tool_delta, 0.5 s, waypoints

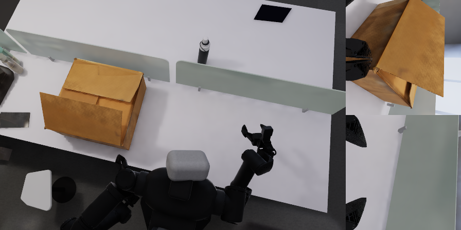R 436 1387 375, -5 60 80, 100 3 3, 92. L -343 1376 184, -39 26 88, 91 0 41, 0. Camera 1624, -2 95 30, 100 3 0

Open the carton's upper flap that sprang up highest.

L556622598498522500500
